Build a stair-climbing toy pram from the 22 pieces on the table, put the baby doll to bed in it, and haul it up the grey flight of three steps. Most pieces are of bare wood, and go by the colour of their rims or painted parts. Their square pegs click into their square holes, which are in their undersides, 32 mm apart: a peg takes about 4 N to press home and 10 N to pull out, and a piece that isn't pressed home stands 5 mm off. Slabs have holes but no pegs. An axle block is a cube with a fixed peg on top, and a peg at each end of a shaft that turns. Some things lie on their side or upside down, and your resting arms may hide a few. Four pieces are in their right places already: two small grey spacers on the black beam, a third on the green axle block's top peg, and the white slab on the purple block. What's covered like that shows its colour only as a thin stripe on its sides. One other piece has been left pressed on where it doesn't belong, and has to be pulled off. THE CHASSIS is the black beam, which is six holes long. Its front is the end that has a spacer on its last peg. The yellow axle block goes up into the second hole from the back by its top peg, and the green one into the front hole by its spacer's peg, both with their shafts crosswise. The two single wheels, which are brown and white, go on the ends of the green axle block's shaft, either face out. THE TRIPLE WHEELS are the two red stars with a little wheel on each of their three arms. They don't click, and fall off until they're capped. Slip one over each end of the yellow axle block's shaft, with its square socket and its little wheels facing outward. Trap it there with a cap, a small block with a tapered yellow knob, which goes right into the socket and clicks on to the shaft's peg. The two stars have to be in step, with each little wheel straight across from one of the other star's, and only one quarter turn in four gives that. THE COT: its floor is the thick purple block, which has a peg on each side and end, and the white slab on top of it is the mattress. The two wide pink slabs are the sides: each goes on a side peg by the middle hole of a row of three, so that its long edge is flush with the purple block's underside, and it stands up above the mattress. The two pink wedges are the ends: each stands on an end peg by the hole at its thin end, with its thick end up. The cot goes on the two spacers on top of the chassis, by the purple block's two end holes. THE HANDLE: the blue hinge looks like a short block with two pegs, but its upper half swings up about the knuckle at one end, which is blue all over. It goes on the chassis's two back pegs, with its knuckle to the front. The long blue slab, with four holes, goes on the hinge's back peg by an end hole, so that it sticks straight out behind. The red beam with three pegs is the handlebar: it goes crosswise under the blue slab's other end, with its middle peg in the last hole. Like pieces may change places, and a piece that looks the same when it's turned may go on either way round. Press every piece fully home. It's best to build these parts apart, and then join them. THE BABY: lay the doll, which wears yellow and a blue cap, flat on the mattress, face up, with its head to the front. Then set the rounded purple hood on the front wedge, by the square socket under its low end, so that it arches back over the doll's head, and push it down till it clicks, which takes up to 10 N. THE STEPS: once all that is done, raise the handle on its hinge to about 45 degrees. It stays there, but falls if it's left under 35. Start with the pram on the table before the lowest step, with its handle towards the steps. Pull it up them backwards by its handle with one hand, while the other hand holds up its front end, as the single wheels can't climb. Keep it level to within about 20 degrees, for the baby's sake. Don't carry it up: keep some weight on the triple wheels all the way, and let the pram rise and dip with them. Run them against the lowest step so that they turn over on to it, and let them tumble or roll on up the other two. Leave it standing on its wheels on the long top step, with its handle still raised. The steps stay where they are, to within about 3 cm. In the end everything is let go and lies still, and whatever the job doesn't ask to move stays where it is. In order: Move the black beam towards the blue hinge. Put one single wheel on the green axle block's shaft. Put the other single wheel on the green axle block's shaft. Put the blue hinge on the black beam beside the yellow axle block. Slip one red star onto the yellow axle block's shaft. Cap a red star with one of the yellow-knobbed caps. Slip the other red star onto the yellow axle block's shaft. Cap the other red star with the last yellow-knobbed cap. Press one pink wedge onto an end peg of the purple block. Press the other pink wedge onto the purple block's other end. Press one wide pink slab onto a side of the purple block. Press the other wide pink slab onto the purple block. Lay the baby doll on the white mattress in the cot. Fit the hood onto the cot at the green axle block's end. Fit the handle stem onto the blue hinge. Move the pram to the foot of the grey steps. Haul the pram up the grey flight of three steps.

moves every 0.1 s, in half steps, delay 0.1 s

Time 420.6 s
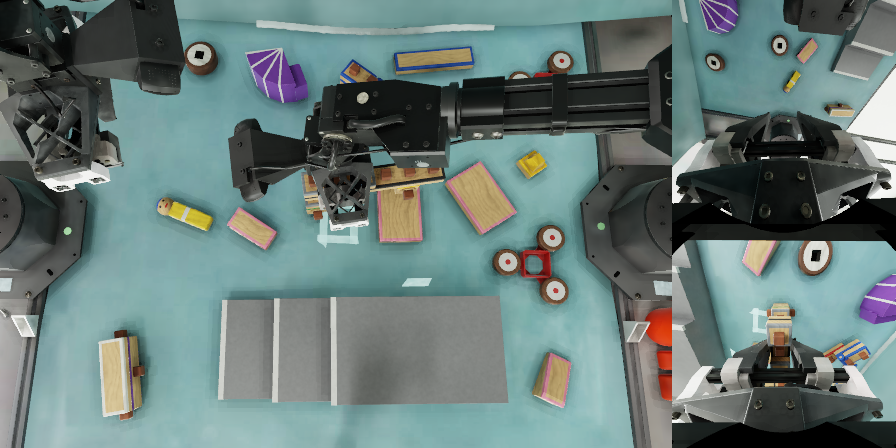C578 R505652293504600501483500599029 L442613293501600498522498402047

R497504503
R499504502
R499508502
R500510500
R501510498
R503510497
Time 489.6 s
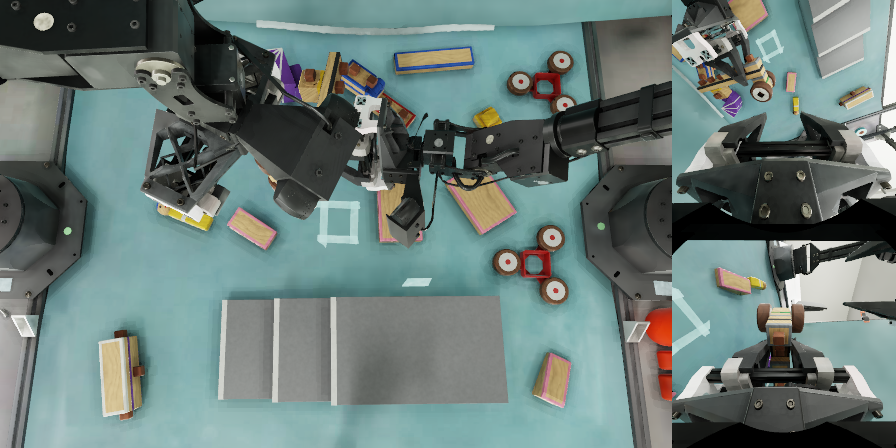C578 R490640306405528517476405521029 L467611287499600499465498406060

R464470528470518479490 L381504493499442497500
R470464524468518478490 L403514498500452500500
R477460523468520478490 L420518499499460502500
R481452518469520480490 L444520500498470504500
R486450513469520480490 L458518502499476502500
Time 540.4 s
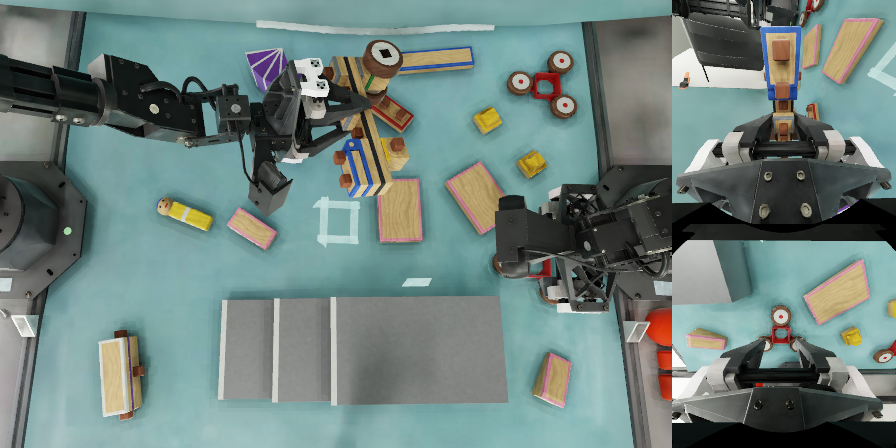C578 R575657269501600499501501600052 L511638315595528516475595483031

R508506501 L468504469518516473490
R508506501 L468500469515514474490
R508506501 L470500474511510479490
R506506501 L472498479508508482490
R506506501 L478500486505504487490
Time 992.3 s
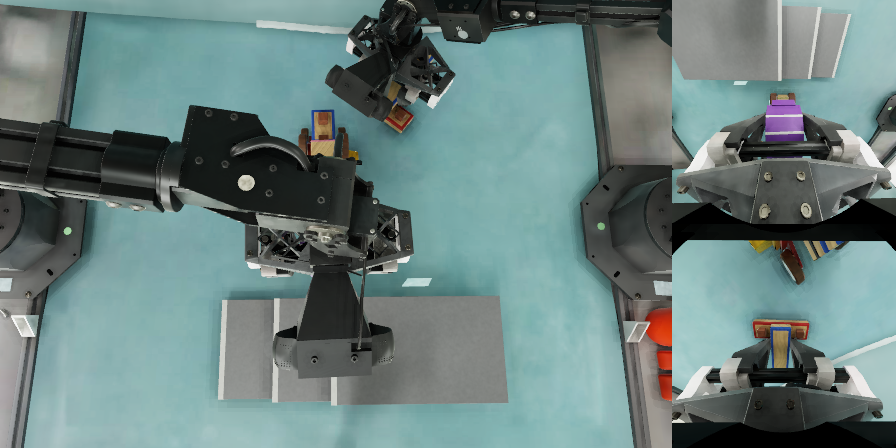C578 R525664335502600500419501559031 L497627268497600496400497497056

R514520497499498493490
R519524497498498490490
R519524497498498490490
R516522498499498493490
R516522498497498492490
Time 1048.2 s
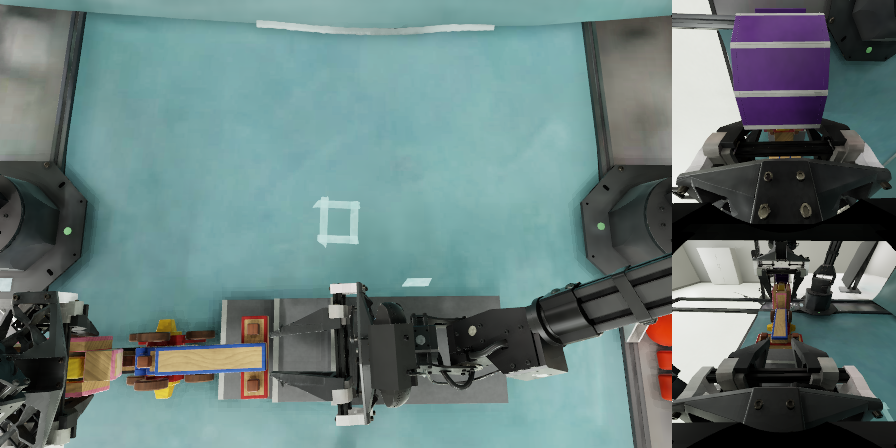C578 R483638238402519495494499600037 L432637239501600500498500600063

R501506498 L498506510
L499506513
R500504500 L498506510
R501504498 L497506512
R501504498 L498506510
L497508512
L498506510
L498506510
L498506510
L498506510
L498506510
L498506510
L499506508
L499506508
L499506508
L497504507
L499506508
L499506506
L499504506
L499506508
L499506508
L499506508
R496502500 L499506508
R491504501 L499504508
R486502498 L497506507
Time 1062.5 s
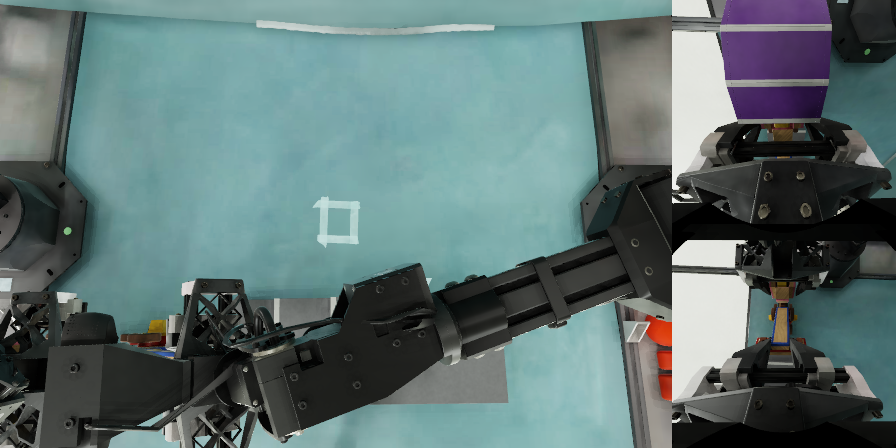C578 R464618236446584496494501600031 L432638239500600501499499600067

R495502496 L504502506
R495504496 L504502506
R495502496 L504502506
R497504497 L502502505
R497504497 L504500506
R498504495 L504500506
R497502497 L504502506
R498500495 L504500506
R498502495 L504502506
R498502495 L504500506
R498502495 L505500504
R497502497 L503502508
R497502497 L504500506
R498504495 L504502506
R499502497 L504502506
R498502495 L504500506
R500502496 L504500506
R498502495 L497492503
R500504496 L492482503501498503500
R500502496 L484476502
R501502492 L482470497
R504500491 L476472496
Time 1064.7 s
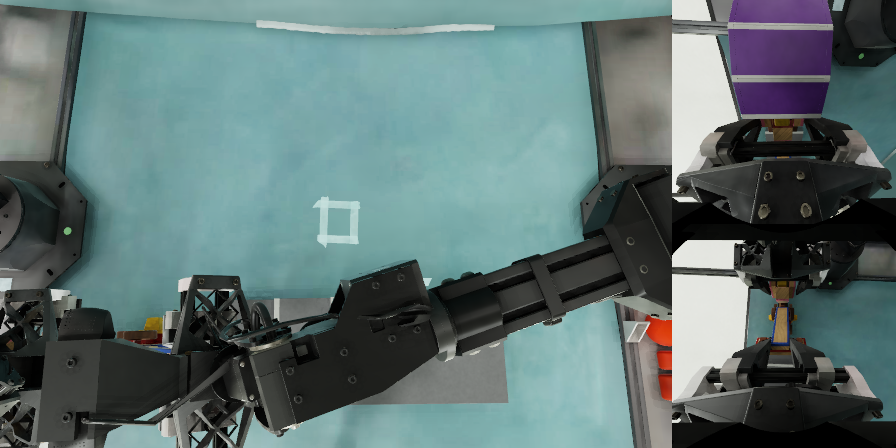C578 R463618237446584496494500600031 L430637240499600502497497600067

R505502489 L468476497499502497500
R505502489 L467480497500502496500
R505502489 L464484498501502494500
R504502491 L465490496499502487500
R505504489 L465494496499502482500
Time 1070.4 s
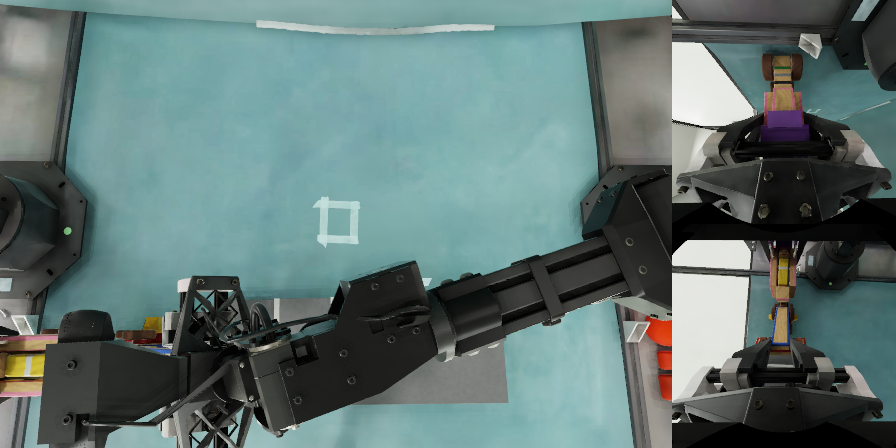C578 R463618237446584496493500600030 L411635239564577505496497600063

R504500491 L497498497
R503496493 L497496497
R504498491 L497496497
R504500491 L498496495
R502500494 L497496497
R505498493 L497496497
R502498494 L499498497
R504500491 L498496495
R503500493 L497498497
R515504491 L510494498498500504490
R526508489497498501490 L522490499499500508490
R539506490498498506490 L536484498498500510490
R546506494497498507490 L544482499496500509490
R553508494498498510490 L550480500495498511490
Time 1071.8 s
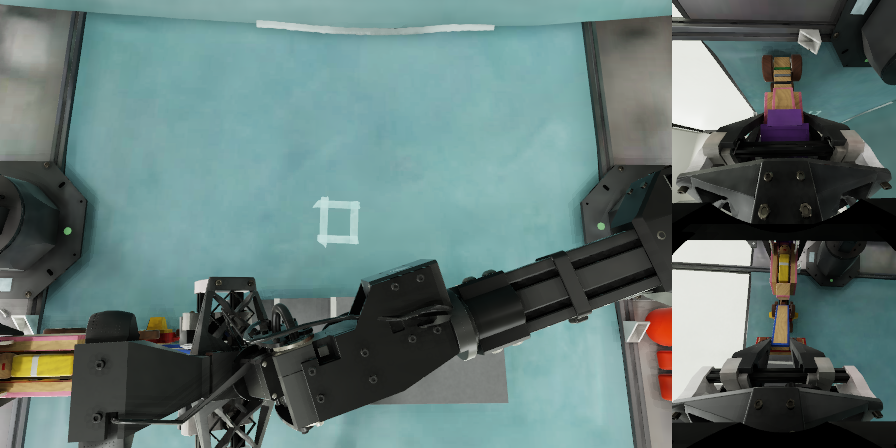C578 R468620237444583496493500600030 L415634239559581505497496600063

R553510492498500510490 L551478498497498512490
R541496496499498506490 L542478498498498506490
R528482495502496501490 L533480499
R519472495 L528478501496498494490
R520466493499498497490 L528474501498496490490
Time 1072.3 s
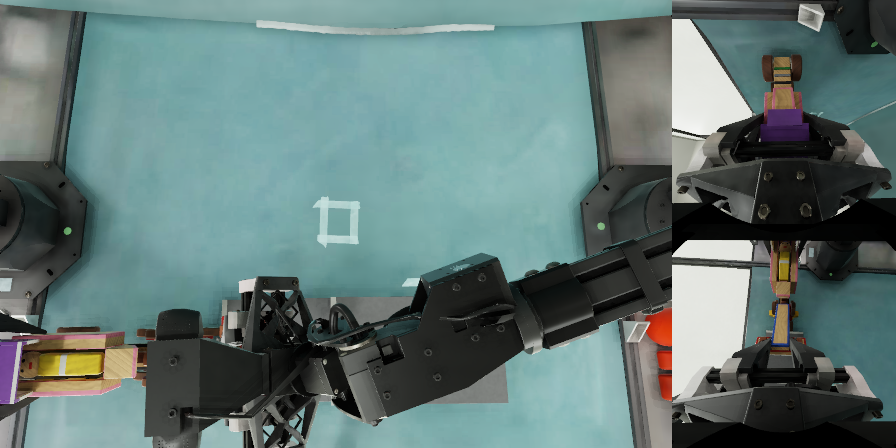C578 R474622237442581496492500600030 L421632240554584505498496600063

R525462491499498497490 L531472498496498490490
R528460495501498498490 L534474497497498492490
R528456495497500501490 L538478497497498492490
R531454494 L540482498497498492490
R532458492497500501490 L540494502501498492490
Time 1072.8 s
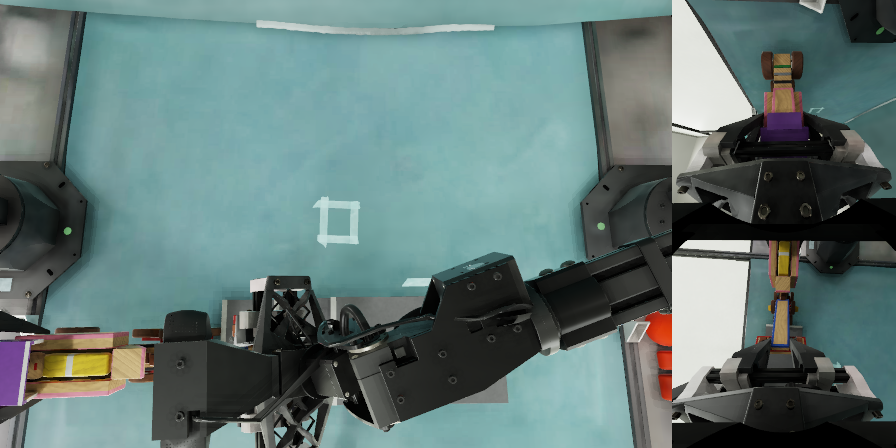C578 R478620237446584497493499600030 L424628240556583504497497600063

R531466494 L541504506503498493490
R531486494497500507490 L542506503503498499490
R531502494496498514490 L542504503500498504490
R526506496496498514490 L540502502499498506490
R523508497497498512490 L539498501497496503490
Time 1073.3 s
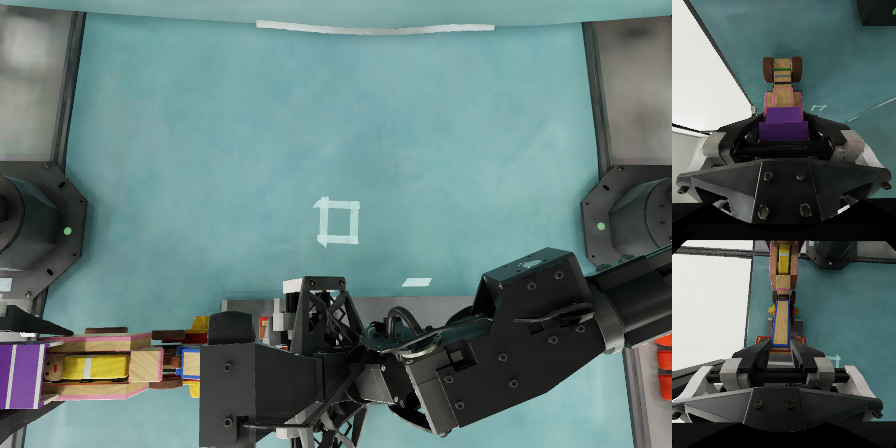C578 R486619237444583496493499600030 L430629239555583504499496600063

R520492498499500508490 L533490499
R517488496 L529490499498498495490
R509486495 L522490499498496495490
R503486497 L517490501
R501484498 L516490498
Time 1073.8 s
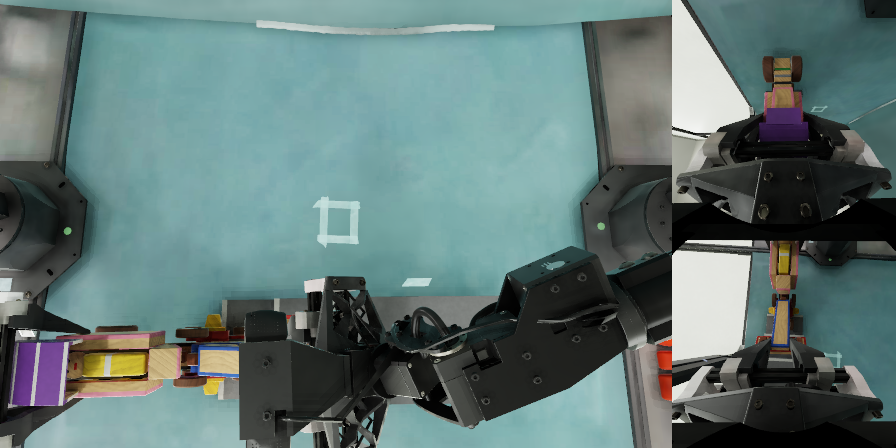C578 R489621237443582497493499600030 L434630240554584505498496600063

R499484497 L513490499
R500486496 L513490499
R500486496 L513490499
R499486497 L513490499
R499484497 L513490501
R499484497 L513490499
R500486496 L513490499
R499486497 L513490499
R499486497 L513488499
R499486497 L513488499
R491486496498498499490 L506492501498498495490
R483490495498498495490 L502496501500498496490
R469484496 L493496501499500491490
R460482496499500497490 L486498503500500489490
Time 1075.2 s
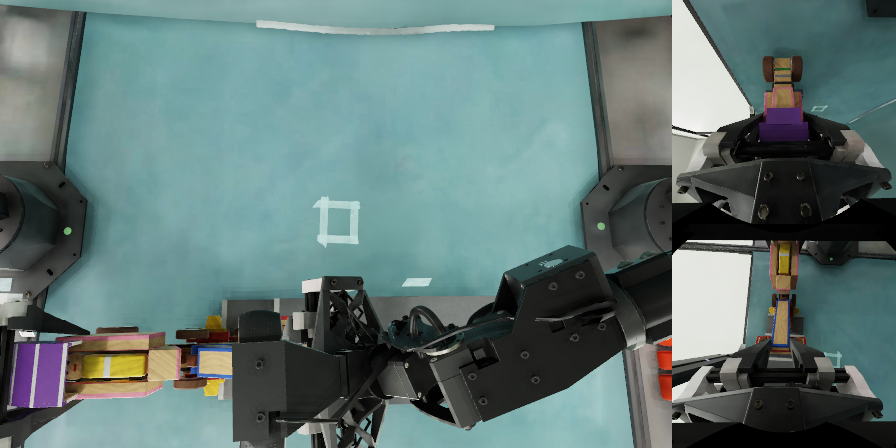C578 R488620237445583496492500600030 L433630239555583504498496600063

R451478497501500498490 L481498503501500487490
R444474500 L479496504501498487490
R443476502500500500490 L476496505499498487490
R442478504 L476496505498498488490
R446482505 L478496506500498489490
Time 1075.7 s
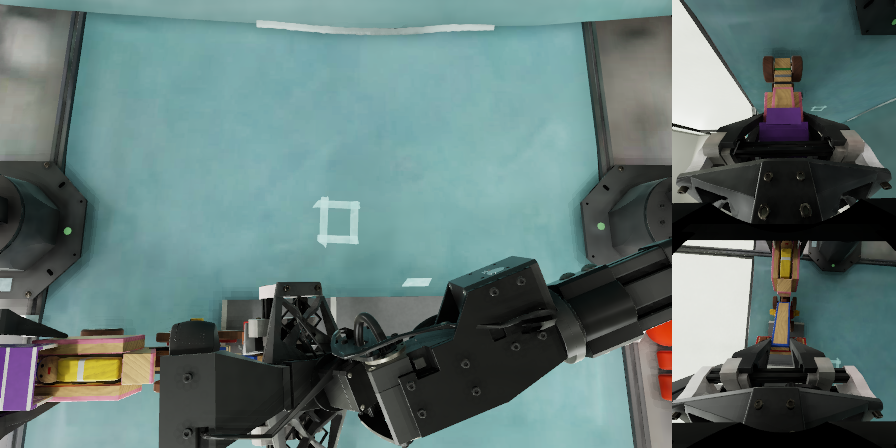C578 R479617235448585496492499600030 L425631238559581504498496600063

R447484506 L480496507500498489490
R453488508499500506490 L482496506499498491490
R457488510500500511490 L484498506501496494490
R465490511499502513490 L491500505500496496490
R473492512496504514490 L496506505501498498490
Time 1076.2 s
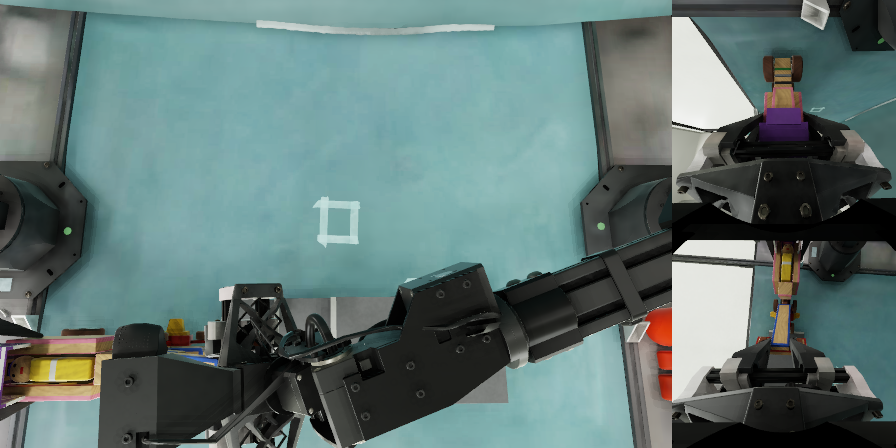C578 R472617235446584496491499600030 L419632238560580504499496600063

R474500511497504512490 L498506504
R473510512499504508490 L496508505
R471508512499502502490 L493508506501496494490
R470504509500500496490 L492506503500496489490
R470496509 L493504501500498485490
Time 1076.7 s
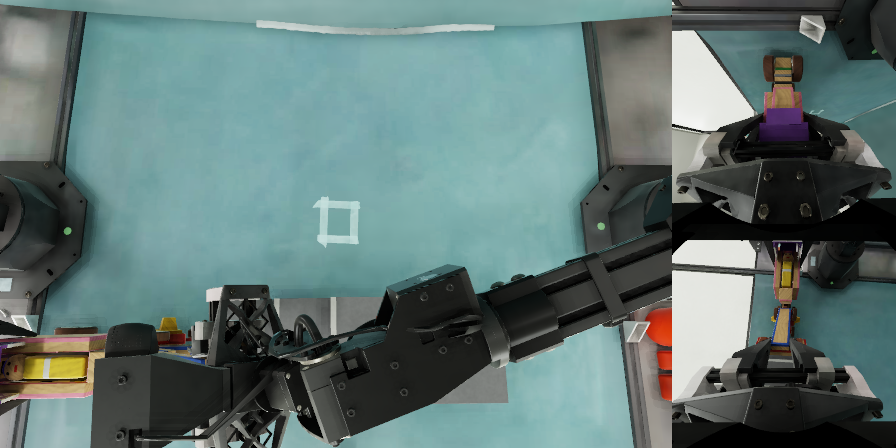C578 R467618235443582495491499600031 L416634239560580505498496600063

R471490507500502496490 L495504502500500485490
R476492510 L499502502499500487490
R483492510499502497490 L504500502500500489490
R487496510 L506500502501500494490
R489496511 L507500503
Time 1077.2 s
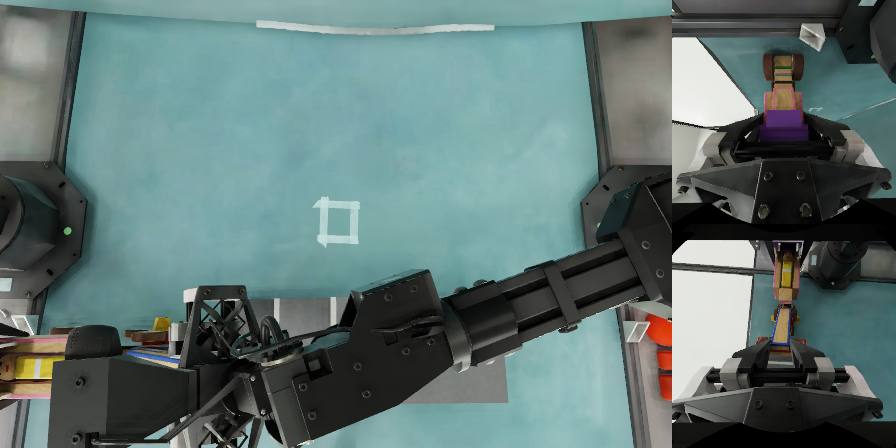C578 R465617235446584496492500600031 L414635239565576504498496600063

R489496511 L507500503
R491496511 L508500501
R492498509 L508500501
R492496509 L508500501
R492498509 L508500501
R493498510 L507500503
R493500510 L508500501
R492498509 L507500503
R493498510 L507500503
R492498508 L507500503
R492498508 L508500501
R501494518 L520492500496498498490
R509490525499506502490 L534484497496498500490
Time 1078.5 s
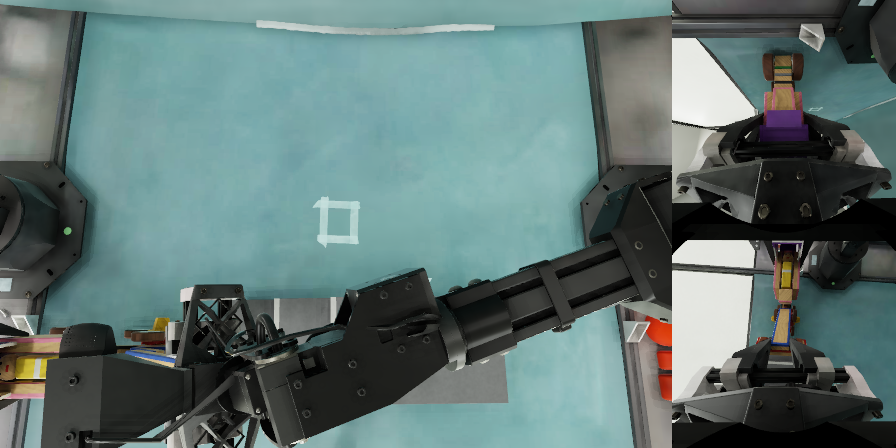C578 R464617235446584495492500600031 L414635239565576504498496600063

R531494515499504508490 L548480501495496507490
R546502509499502513490 L556478500495494511490
R536494507501500509490 L549476501497494503490
R525480506501498503490 L540474502497494497490
R519470506 L536474502499496491490
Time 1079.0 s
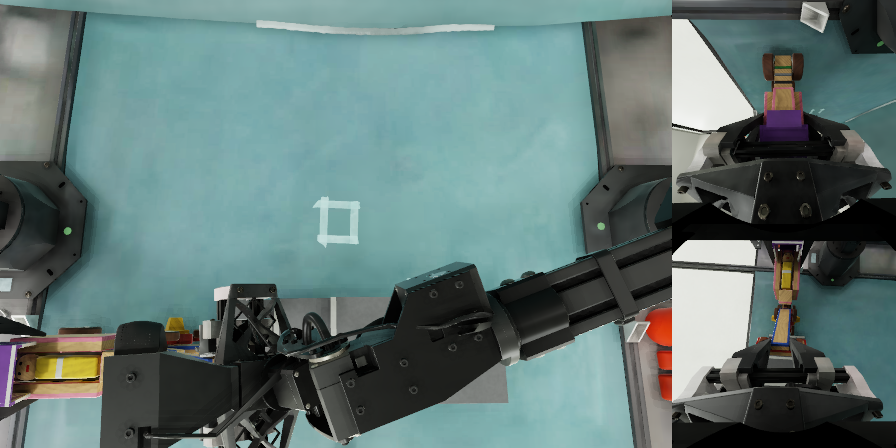C578 R471618235443582495491500600031 L420632239559580504498496600063

R521464507 L540472504498496490490
R526464505498502499490 L542474503498496490490
R532464507497504497490 L545476502498496490490
R535464504 L549480503499496491490
R536468502 L549484503499496491490
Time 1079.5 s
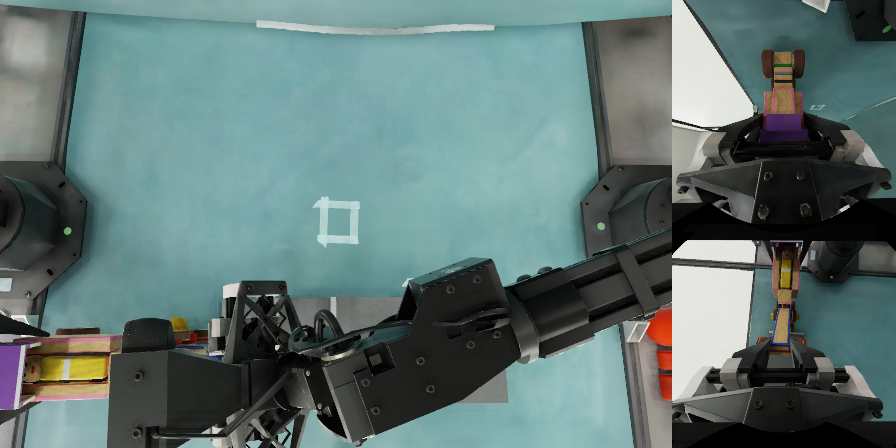C578 R474615235445583495492500600031 L424628239561579503498497600063

R533476503 L547496507502496490490
R529486504499500497490 L543506512503496493490
R526502505501500503490 L542508509503496499490
R529516508502502510490 L540508508502496505490
R525518508501502509490 L536506507502496505490
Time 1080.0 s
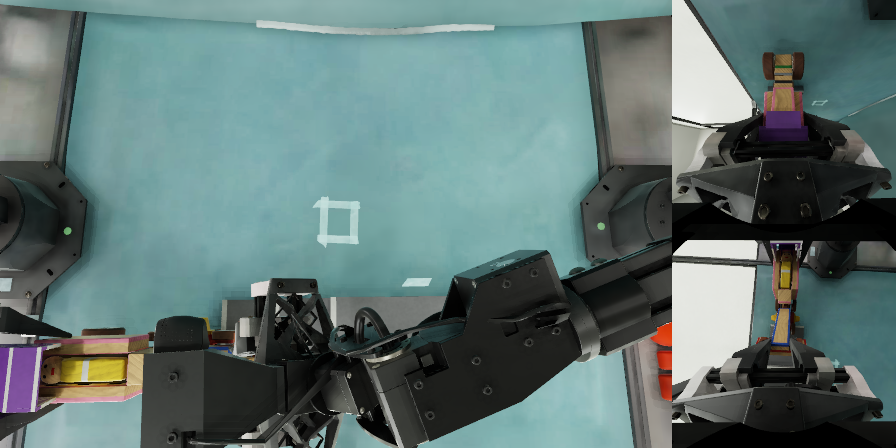C578 R480612235445583495492501600031 L430628239562578503499497600063

R520516509501500507490 L534504506499494502490
R519500506 L533492503497496497490
R515498506500500500490 L532490503498496495490
R508498506 L523490501498496495490
R504498506 L519490502498496495490
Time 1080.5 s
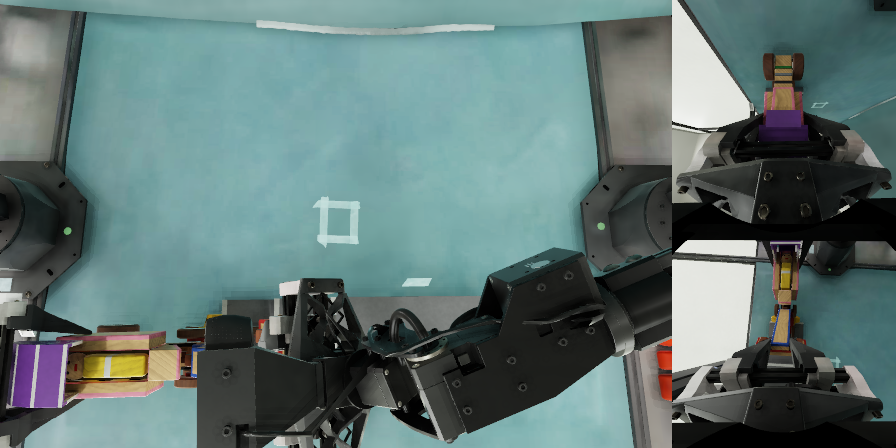C578 R485615236443582495492500600031 L434630239560580504498496600063

R502500505 L517490501500498496490
R502500505 L516490503500496496490
R502500505 L517490501498498495490
R500498504 L516490503498496495490
R500500504 L516490503500498496490
R500500504 L514490502500498496490
R499500506 L514490502498498495490
R500498504 L514490502498498495490
R500496504 L514490502
R500498504 L514490502
R500500504 L516488503498498495490
R503504519502504501490 L522492509501496494490
R506506531 L528494516501496494490
R518506523 L536490513499496497490
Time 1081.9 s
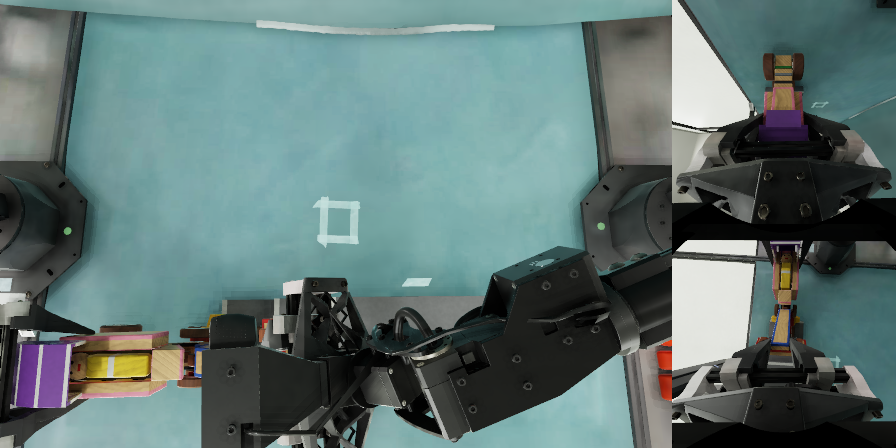C578 R485615236443582495492500600031 L435630239560580504498496600063

R528504510501502503490 L541488506499496502490
R515494511501502498490 L532476501497498497490
R502484516501502492490 L524470499496498490490
R505468509501500494490 L527468503499498487490
R509456499 L532466507501498487490
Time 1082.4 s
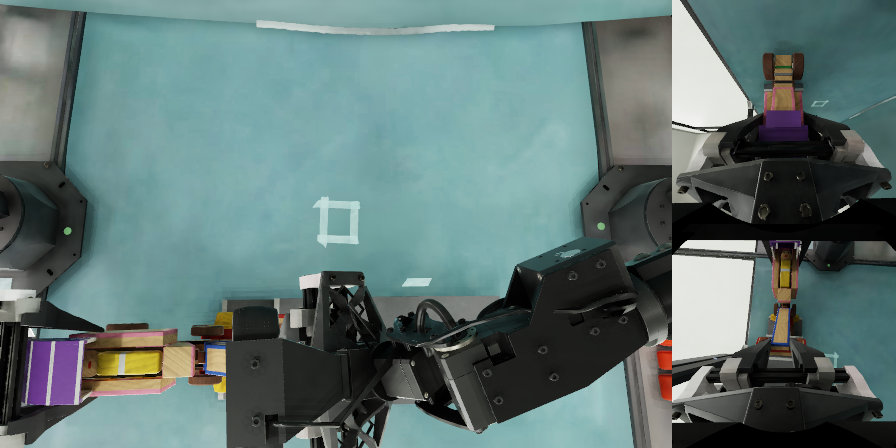C578 R489614237444582495491500600031 L438628240559581504498497600063

R514458497 L532466507501498492490
R517458501 L534468508501496494490
R522458500497500501490 L537472505498496495490
R525462502497502501490 L540476504500498496490
R527464503 L542480505501498494490
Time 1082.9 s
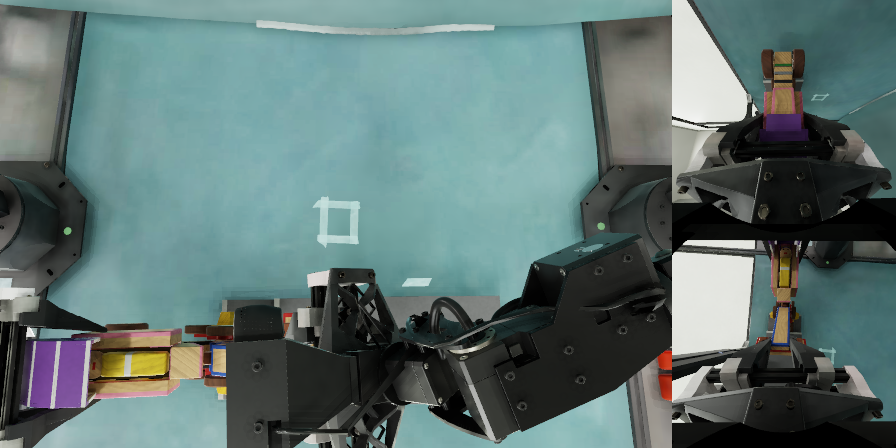C578 R492610237446584496492500600030 L442623240561579504498496600063

R529470504 L543486505501496494490
R527476503500502500490 L543494507501498494490
R523486501499502497490 L544494508501498492490
R525504502499500502490 L541500506501498498490
R526516505501500509490 L539500506500496504490
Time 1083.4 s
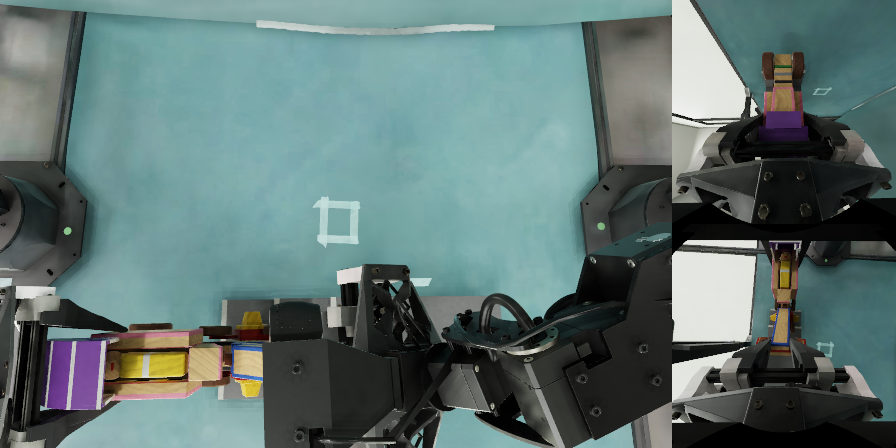C578 R498605237446584495492501600030 L448622240563578504498497600063

R524520504500500511490 L538502508499496506490
R523520503501500507490 L535504509
R516506503 L531494504
R513498499502500501490 L529490504501498494490
R506498501 L522488505500498496490
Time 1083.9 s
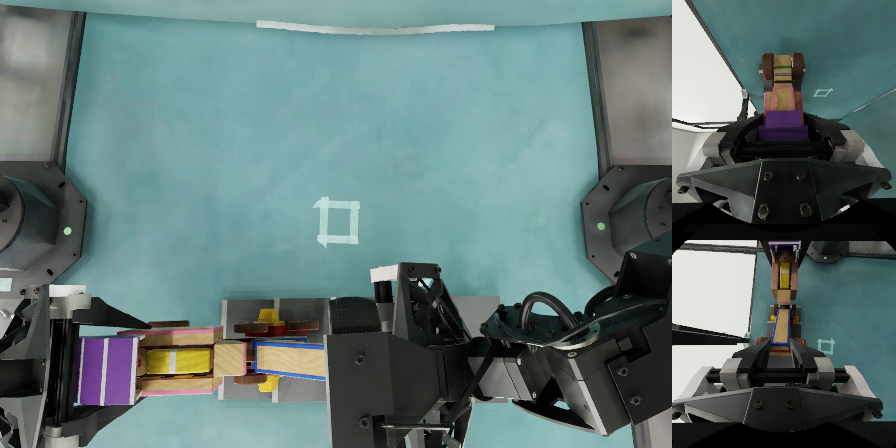C578 R503608238443582495492500600030 L453624241560580505498496600063

L517490505
L513490505
L514488504
L515488506498496495490
L514488504
L513490505
L513490505
L513490505
L513488505
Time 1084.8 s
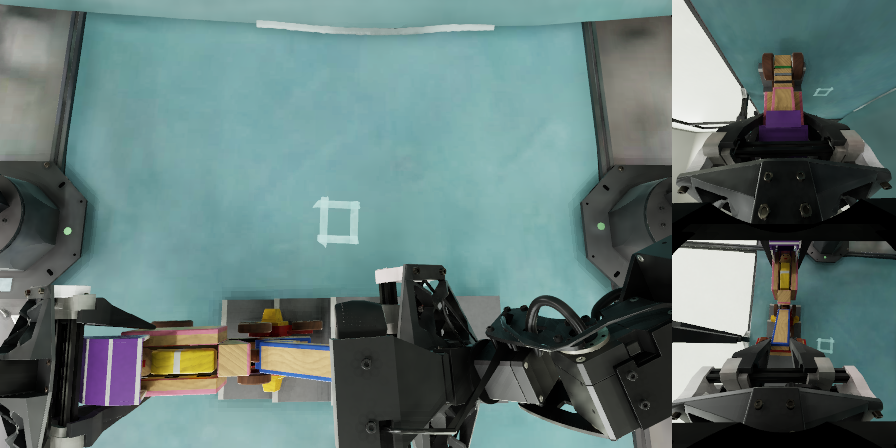C578 R504608238443582496492499600030 L454624241560580505498495600063

L513490505
L513490505
L513490505
L514488504
R504506502 L518488503
R510508502 L524488504
R521506502499502502490 L533486505498498499490
R528504501498500504490 L541484506
R517492507501500498490 L532476503497498497490
R505482509501500494490 L524468499498498490490
